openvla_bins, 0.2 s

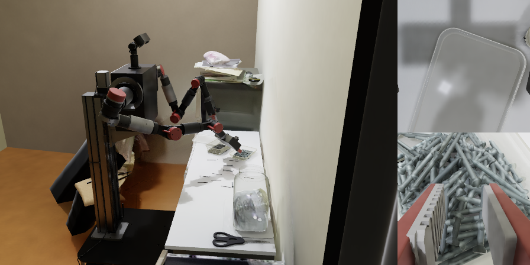R 234 105 2071, 60 53 61, 54 30 -79, 20. L 111 -74 2302, 33 89 30, -9 35 -93, 70. Camera 859, 0 -94 -34

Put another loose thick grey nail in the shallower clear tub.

128 118 126 128 128 128 72 128 128 128 128 128 128 255
